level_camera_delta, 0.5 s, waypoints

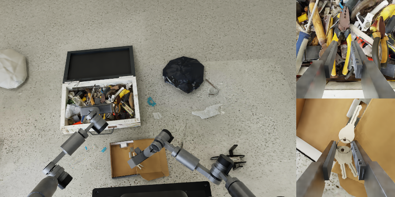R -82 1355 314, -34 94 1, 76 27 58, 21. L -290 1276 618, -5 83 55, 99 -1 11, 19. Camera 1428, -1 89 46, 100 1 0

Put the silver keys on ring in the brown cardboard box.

R455488488497507502498 L500500500500500500499
